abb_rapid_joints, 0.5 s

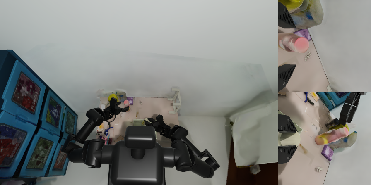R joints 21 -47 16 -137 -47 38 -1, 330 -72 159, 49 63 -60, 65 -72 -23, 26. L joints -5 46 -15 -125 62 54 13, 460 132 187, 60 -43 -68, -49 -86 13, 81. Camera -82 7 1464, 47 0 -88, 3 -100 2
T_ROB_R: MoveAbsJ [21.1,-47.3,16.1,-136.8,-47.3,37.9,-1.3], vmax, fine, tool0;
T_ROB_R: g_MoveTo 26.4;
T_ROB_L: MoveAbsJ [-4.7,46.4,-14.8,-124.8,62.4,54.4,13.4], vmax, fine, tool0;
T_ROB_L: g_MoveTo 81.2;

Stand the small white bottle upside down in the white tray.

T_ROB_R: MoveAbsJ [13.5,-47.8,23.0,-142.1,-43.0,50.6,-9.1], vmax, fine, tool0;
T_ROB_R: g_MoveTo 0.0;
T_ROB_L: MoveAbsJ [-9.8,46.0,-18.6,-126.0,60.7,60.2,18.1], vmax, fine, tool0;
T_ROB_L: g_MoveTo 81.6;
